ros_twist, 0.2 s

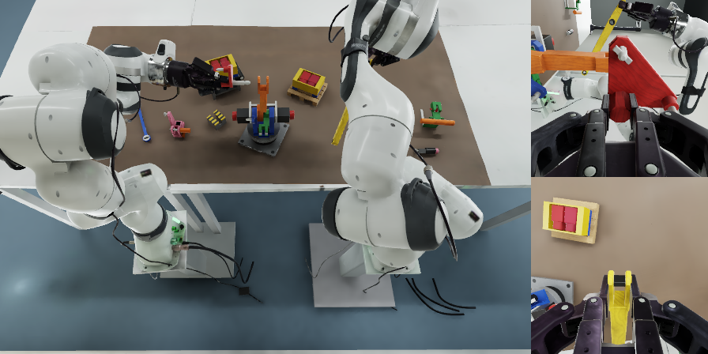R 407 -283 290, 27 9 -96, -30 -94 -17, 21. L 334 145 291, -22 -98 -1, 3 -2 100, 23. Camera -294 6 982, 42 2 -91, 1 -100 -2

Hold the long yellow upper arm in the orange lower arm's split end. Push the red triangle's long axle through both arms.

right_twist: {linear: {x: 0.021, y: 0.049, z: 0.055}, angular: {x: -0.14, y: -0.10, z: 0.64}}
right_gripper: {position: 0.000}
left_twist: {linear: {x: -0.002, y: -0.001, z: 0.001}, angular: {x: 0.02, y: 0.00, z: -0.01}}
left_gripper: {position: 0.000}
